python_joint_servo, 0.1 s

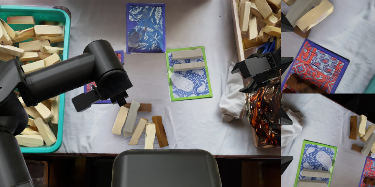R joints -26 -63 42 -99 0 2 79, 374 -276 194, -15 41 -90, 94 34 -1, 55. L joints -60 30 -84 -96 -96 -81 -23, 346 111 101, 2 -2 -100, 89 46 1, 47. Camera 146 33 1171, 19 0 -98, 0 -100 0
right.servo_j([-0.458, -1.093, 0.728, -1.731, 0.001, 0.043, 1.383])
right.gripper.move(0.055)
left.servo_j([-1.044, 0.515, -1.460, -1.674, -1.669, -1.408, -0.401])
left.gripper.move(0.047)

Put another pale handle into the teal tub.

left.servo_j([-0.847, 0.601, -1.420, -1.805, -1.018, -1.110, -1.150])
left.gripper.move(0.048)
